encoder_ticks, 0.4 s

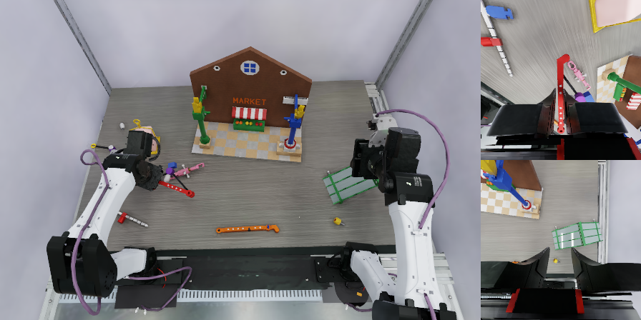R joints -7 50 61 -51 -5 -5, 244 -321 236, 76 0 -65, 1 -100 1, 46. L joints -6 70 53 -53 -13 -72, 257 286 117, 36 19 -91, 89 -38 27, 12. Camera -162 7 966, 50 1 -87, -1 -100 -2
1967,2613,2736,1467,1988,1991,46,1978,2841,2655,1447,1900,1226,12

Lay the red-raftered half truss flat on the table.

1967,2613,2736,1467,1988,1991,46,1970,2925,2731,1395,2158,1182,0
